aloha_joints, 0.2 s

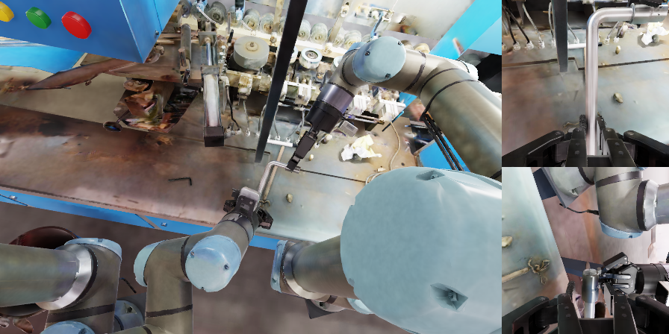R joints 66 -91 108 -60 -74 -79, 310 -215 244, -54 55 -64, -50 41 77, 40. L joints -4 -99 146 -164 -60 126, 240 -108 151, 48 -43 -77, -56 -82 11, 15. Camera 70 1 768, 42 -18 -89, -19 -98 10
[-0.071, -1.723, 2.540, -2.860, -1.042, 2.199, 0.17, 1.148, -1.585, 1.877, -1.040, -1.288, -1.374, 0.45]

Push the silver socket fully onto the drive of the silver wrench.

[-0.071, -1.723, 2.540, -2.860, -1.042, 2.199, 0.00, 1.139, -1.571, 1.838, -1.013, -1.295, -1.381, 0.46]
